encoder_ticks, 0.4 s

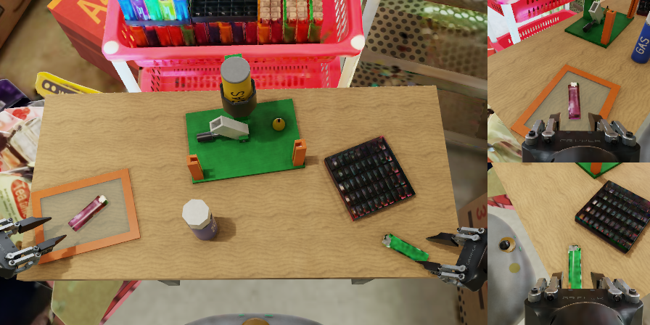R joints -150 24 101 129 36 -26 -46, 260 -302 564, 26 44 -86, 86 -51 0, 43. L joints 10 25 58 -120 -60 -4 27, 306 339 571, 49 -52 -70, -73 -69 0, 43. Camera 136 -29 1364, 34 4 -94, -1 -100 -4
340,2325,3195,3517,2452,1752,1529,43,2167,2327,2705,681,1363,2002,2358,43

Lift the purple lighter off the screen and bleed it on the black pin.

339,2326,3196,3519,2451,1754,1526,44,2170,2330,2709,681,1365,2002,2354,44
